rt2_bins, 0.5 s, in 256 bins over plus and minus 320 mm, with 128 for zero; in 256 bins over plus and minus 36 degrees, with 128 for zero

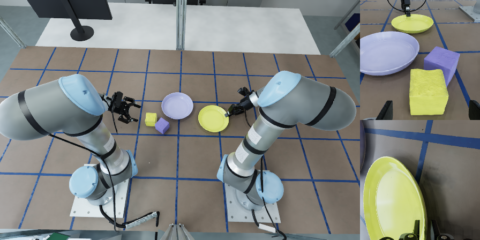R 443 -296 24, -17 65 -74, 19 -72 -67, 17. L 396 228 88, -4 -85 -53, -100 5 0, 88. Camera -113 1 996, 47 -1 -88, 2 -100 2

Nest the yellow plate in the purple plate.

0 128 128 128 128 129 127 254 128 128 128 128 128 128 0
